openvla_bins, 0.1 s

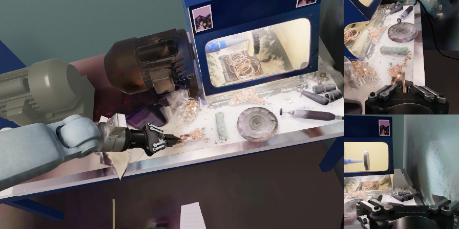R 416 59 532, 12 -68 73, 97 -7 -23, 104. L 21 79 788, 83 9 55, 21 86 -47, 8. Camera 740, -22 -53 -82

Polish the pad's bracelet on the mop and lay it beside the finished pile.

128 128 128 128 128 128 255 126 130 131 125 129 129 0
